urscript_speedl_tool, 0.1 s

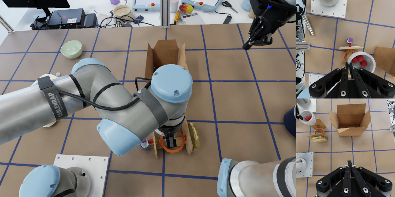R 326 464 467, -26 97 2, 8 0 100, 0. L 23 562 175, -1 100 0, -9 0 100, 8. Camera 775, -7 87 49, 100 8 0

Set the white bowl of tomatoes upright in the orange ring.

speedl(in_tool([0.000, 0.000, 0.000, 0.00, 0.00, 0.00]), a=5) # right
rq_move(255) # right
speedl(in_tool([-0.014, -0.015, 0.005, 0.00, 0.00, 0.00]), a=5) # left
rq_move(255) # left
